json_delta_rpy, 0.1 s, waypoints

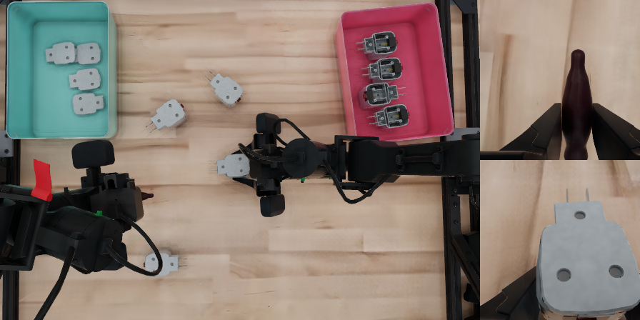R 11 -9 24, -3 82 -57, 100 4 0, 42. L -40 169 125, 9 -38 -92, -99 -11 -5, 16. Camera -3 3 700, 4 -2 -100, -1 -100 2

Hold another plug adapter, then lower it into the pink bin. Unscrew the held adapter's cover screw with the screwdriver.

{"right": {"position": {"x": -0.6, "y": -0.3, "z": 0.0}, "rotation": {"roll": -0.5, "pitch": -0.1, "yaw": -0.6}, "grip": 0.43}, "left": {"position": {"x": -13.5, "y": 35.6, "z": -81.3}, "rotation": {"roll": 22.4, "pitch": 5.1, "yaw": -9.7}, "grip": 0.12}}
